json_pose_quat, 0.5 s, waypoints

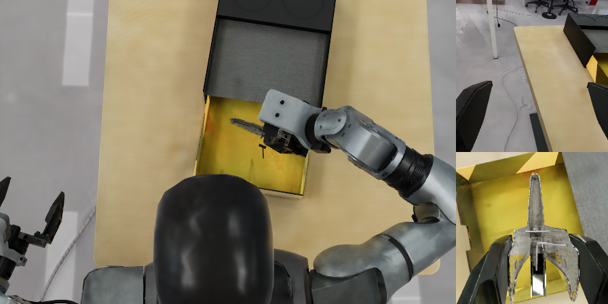R 251 -86 126, 23 52 -82, 91 -42 -1, 44. L 153 285 187, 91 -33 -26, -32 -94 8, 82. Camera 29 0 1027, 20 -1 -98, -4 -100 0
{"right": {"position": [0.251, -0.086, 0.126], "rotation": [0.163, -0.804, -0.515, -0.249], "gripper": 0.044}, "left": {"position": [0.153, 0.285, 0.187], "rotation": [0.128, 0.787, -0.106, 0.595], "gripper": 0.082}}

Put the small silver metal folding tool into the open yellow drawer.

{"right": {"position": [0.247, -0.072, 0.093], "rotation": [0.167, -0.803, -0.516, -0.247], "gripper": 0.000}}
